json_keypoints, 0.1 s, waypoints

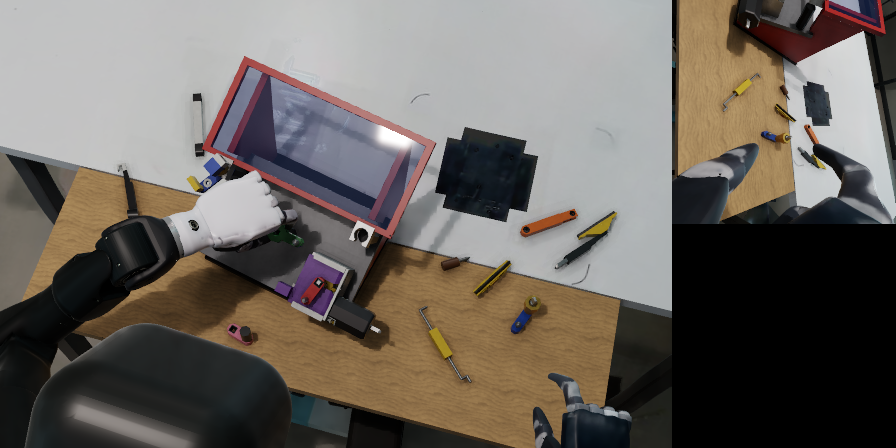R 322 -296 219, 63 49 -60, 71 -5 70, 41, tips 2 85 169, 1 144 182, -12 97 120, -32 101 120, -51 103 119. L 449 89 154, 32 -21 -93, 63 -69 37, 24, tips -13 108 156, -14 158 161, 5 116 106, 20 117 104, 41 119 105. Camera -16 -147 1315, 39 13 -91, 31 -95 0
{"right": {"points": [246.5, -355.2, 291.5, 300.0, -294.6, 197.8, 343.4, -297.8, 240.2], "thumb": [1.7, 85.3, 169.3], "index": [1.1, 144.2, 182.3], "middle": [-12.0, 96.7, 120.1], "ring": [-32.1, 100.7, 119.6], "little": [-50.7, 103.5, 118.7]}, "left": {"points": [411.1, 113.7, 265.5, 462.9, 73.8, 162.5, 435.4, 104.1, 146.3], "thumb": [-13.2, 108.4, 156.0], "index": [-13.5, 157.9, 160.9], "middle": [4.7, 115.9, 106.3], "ring": [20.1, 116.5, 103.6], "little": [41.1, 119.4, 104.5]}}

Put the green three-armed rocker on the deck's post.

{"right": {"points": [245.7, -356.4, 289.7, 300.4, -294.9, 197.4, 342.6, -298.1, 239.6], "thumb": [1.0, 84.1, 169.6], "index": [1.1, 145.4, 182.4]}, "left": {"points": [412.9, 113.6, 259.0, 457.1, 82.4, 151.4, 444.6, 96.2, 144.1], "thumb": [-13.3, 108.2, 156.1]}}
